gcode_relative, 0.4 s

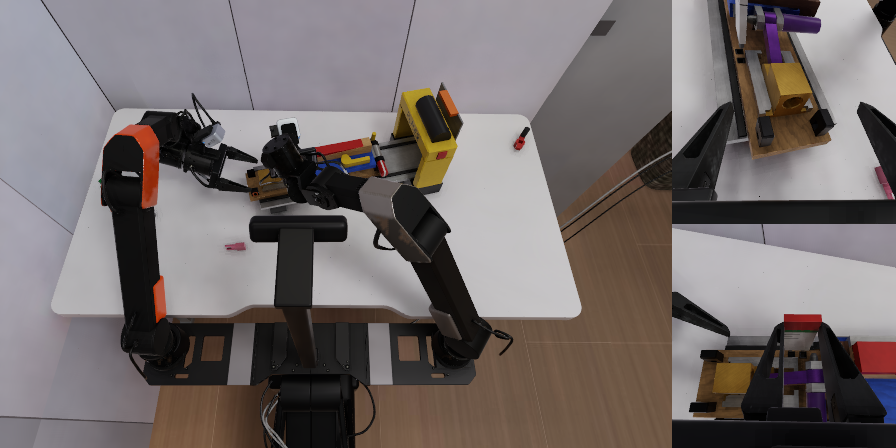R 403 53 147, 86 21 -46, 24 -97 -1, 25. L 364 146 98, -11 -94 -32, -97 2 25, 96. Camera -178 -37 896, 46 -2 -89, -1 -100 2

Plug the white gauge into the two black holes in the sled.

T1 G91 G1 X-0.3 Y-0.1 Z-9.6 A-0.2 B-0.4 C0.5 S0.0
T2 G91 G1 X0.0 Y0.0 Z0.0 A0.0 B0.0 C0.0 S96.8
